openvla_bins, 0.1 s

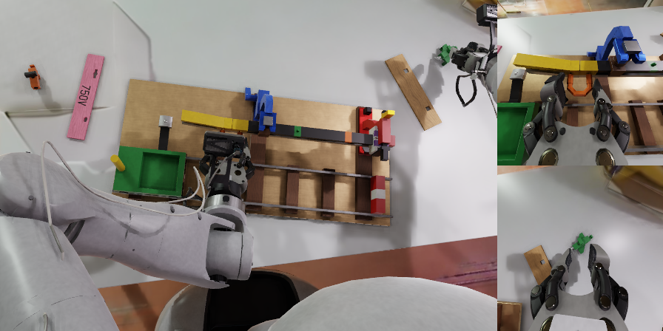R 501 -270 968, -9 -52 85, 99 4 13, 31. L -37 -47 820, 3 -79 62, 99 10 8, 48. Camera 868, 14 -23 -96

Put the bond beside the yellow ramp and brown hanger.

128 128 128 128 128 128 68 128 127 128 128 128 128 7
